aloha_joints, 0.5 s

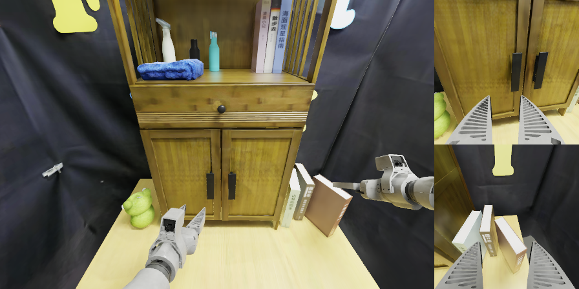R joints -64 -42 37 -125 69 -74 -19, 548 -476 357, 76 -7 -64, -10 -100 -1, 100. L joints 95 6 15 -149 5 34 4, 461 107 326, 92 -17 -34, -18 -98 0, 59. Base. Camera 52 23 822, 87 0 -50, 0 -100 -1
[1.660, 0.112, 0.258, -2.604, 0.088, 0.591, 0.064, 0.49, -1.113, -0.726, 0.646, -2.175, 1.211, -1.295, -0.338, 0.83, 0.000, 0.000, 0.000]

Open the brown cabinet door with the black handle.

[1.403, 0.017, 0.370, -2.383, 0.133, 0.654, 0.134, 0.50, -1.202, -1.125, 0.459, -1.788, 0.999, -0.909, 0.283, 0.64, 0.000, 0.000, 0.000]
